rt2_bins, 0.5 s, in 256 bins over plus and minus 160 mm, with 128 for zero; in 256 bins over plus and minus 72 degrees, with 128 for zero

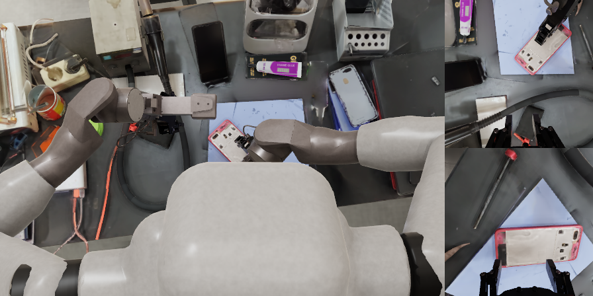R 262 -65 55, 12 9 -99, 75 64 15, 64. L 337 94 180, 9 -36 -93, -99 9 -14, 28. Camera 31 24 1348, 19 -2 -98, -8 -100 0

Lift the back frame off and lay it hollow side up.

0 121 127 128 128 127 127 0 128 95 96 145 133 56 214
